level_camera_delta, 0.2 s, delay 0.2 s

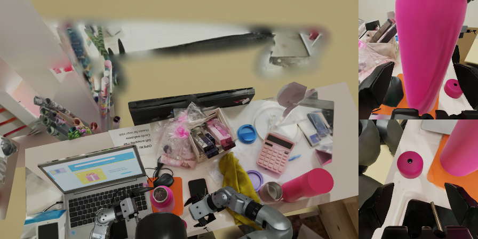R 36 1075 74, -65 70 -30, -43 -1 90, 72. L -89 982 109, 95 11 30, 31 -1 -95, 82. Camera 1123, -1 92 39, 100 1 0

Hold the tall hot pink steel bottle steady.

R492500488498505503501 L512502502500500499500
